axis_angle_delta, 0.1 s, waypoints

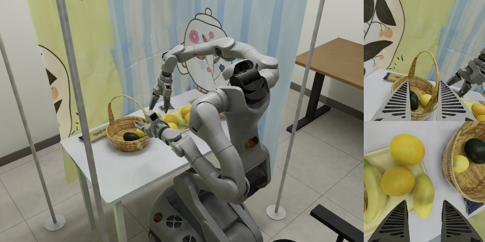R 609 -14 92, 11 21 -97, 36 90 23, 86. L 410 226 244, 97 -12 -22, -6 -96 29, 70. Camera -853 1010 1237, 64 -53 -56, -64 -77 0

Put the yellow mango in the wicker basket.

right position: 0.3 0.2 -1.4; rotation: 0.76 0.18 -0.63 0.1; gripper: 8.6
left position: 0.0 -0.1 0.0; rotation: -0.06 -0.46 -0.89 0.4; gripper: 7.0
